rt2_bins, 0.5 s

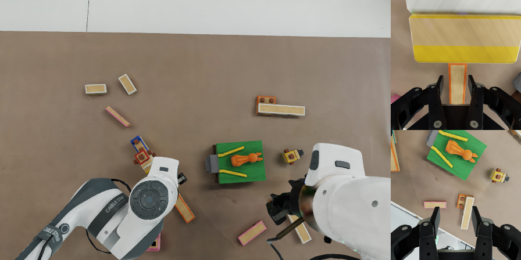R 400 -204 309, 1 1 -100, 57 -82 0, 48. L 384 70 51, -2 -1 -100, 58 -81 0, 48. Camera 452 1 864, 15 -2 -99, 0 -100 2

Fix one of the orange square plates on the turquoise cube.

0 172 118 134 127 135 110 87 132 130 168 121 137 128 115
